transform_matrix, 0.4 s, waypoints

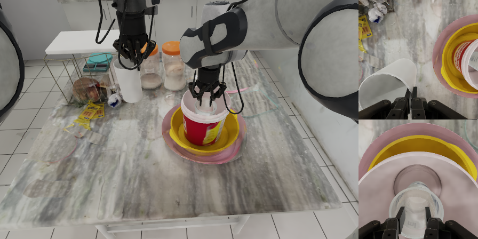R 604 -85 188, -1 0 -100, 0 -100 0, 35. L 589 152 359, 0 4 -100, 0 -100 -4, 5. Camera -4 0 717, 70 2 -72, 2 -100 -1
right matrix: 1.000 -0.002 -0.007 0.604 -0.002 -1.000 -0.001 -0.085 -0.007 0.001 -1.000 0.188; gripper: 0.035
left matrix: 1.000 0.004 -0.003 0.589 0.004 -0.999 0.037 0.152 -0.002 -0.037 -0.999 0.359; gripper: 0.005

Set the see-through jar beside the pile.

right matrix: 1.000 -0.002 -0.003 0.604 -0.002 -1.000 0.000 -0.086 -0.003 0.000 -1.000 0.189; gripper: 0.075
left matrix: 1.000 0.004 -0.003 0.589 0.004 -0.999 0.037 0.153 -0.002 -0.037 -0.999 0.356; gripper: 0.000
